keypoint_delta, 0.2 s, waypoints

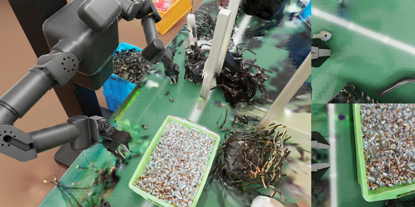R -145 1001 482, 39 90 -18, -50 5 -87, 29. L 126 1116 1035, 30 95 -4, 95 -30 -11, 0. Camera 1133, 0 79 61, 100 0 0

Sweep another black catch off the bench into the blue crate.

R500500500498500496502500504 L499504500501500500501500500
